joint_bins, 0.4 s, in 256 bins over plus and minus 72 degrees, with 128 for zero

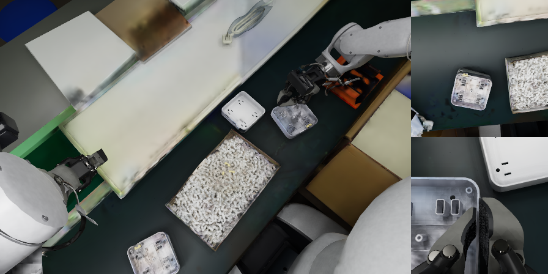R joints -37 -16 4 -85 -59 -41 -20, 344 -283 59, 21 76 -62, 96 -27 -1, 2. L joints 10 -34 -32 -109 16 41 -86, 475 240 338, 40 -7 -91, -9 -99 4, 121. Camera 254 143 767, 24 -25 -94, -72 -69 0

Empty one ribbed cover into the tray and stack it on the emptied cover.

130 131 129 124 131 126 131 0 128 128 128 128 128 128 128 255
